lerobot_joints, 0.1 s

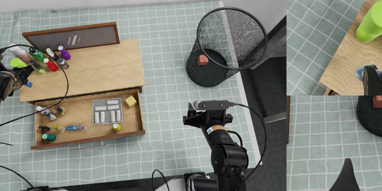R joints -10 47 -37 12 38 -12, 253 -306 215, 71 -3 -71, -4 -100 0, 61. L joints -16 93 -84 25 65 -55, 396 280 220, 43 27 -86, 54 -84 0, 14. Camera 124 -103 842, 28 -3 -96, -9 -100 1
{"right_j1.pos": -10.3, "right_j2.pos": 47.4, "right_j3.pos": -37.0, "right_j4.pos": 11.7, "right_j5.pos": 38.4, "right_j6.pos": -12.2, "right_grip.pos": 61, "left_j1.pos": -15.8, "left_j2.pos": 93.0, "left_j3.pos": -84.0, "left_j4.pos": 24.8, "left_j5.pos": 64.5, "left_j6.pos": -54.8, "left_grip.pos": 14}

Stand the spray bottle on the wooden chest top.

{"right_j1.pos": -10.3, "right_j2.pos": 47.4, "right_j3.pos": -37.0, "right_j4.pos": 11.7, "right_j5.pos": 38.4, "right_j6.pos": -12.2, "right_grip.pos": 63, "left_j1.pos": -10.2, "left_j2.pos": 97.1, "left_j3.pos": -88.7, "left_j4.pos": 23.2, "left_j5.pos": 63.9, "left_j6.pos": -52.1, "left_grip.pos": 0}
